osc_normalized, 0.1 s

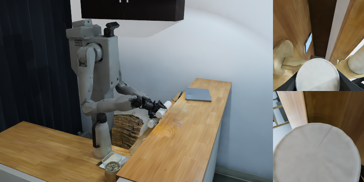R 642 -256 203, 81 38 -44, -50 5 -86, 89. L 591 -110 116, 76 -64 -14, 16 -2 99, 50. Base. Head 0 40. Camera 1034 -1834 960, -33 88 -34, 94 35 0

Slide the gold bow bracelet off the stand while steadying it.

[0.000, 0.000, 0.000, 0.000, 0.000, 0.000, -0.98, 0.000, 0.000, 0.000, 0.000, 0.000, 0.000, 0.02, 0.000, 0.000, 0.000, 0.000, 0.000]
